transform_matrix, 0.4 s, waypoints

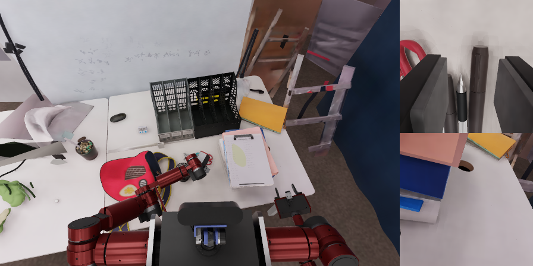R 291 -438 161, 94 0 -35, 11 -95 30, 78. L 456 -12 69, 19 -24 -95, -82 50 -29, 25. Camera -82 33 1311, 54 -2 -84, -3 -100 1
right matrix: 0.334 0.115 0.936 0.291 0.319 -0.948 0.002 -0.438 0.887 0.298 -0.353 0.161; gripper: 0.078
left matrix: -0.545 -0.816 0.194 0.456 -0.832 0.499 -0.241 -0.012 0.100 -0.293 -0.951 0.069; gripper: 0.025

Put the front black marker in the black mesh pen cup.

left matrix: -0.552 -0.811 0.192 0.454 -0.828 0.506 -0.243 -0.016 0.100 -0.293 -0.951 0.045
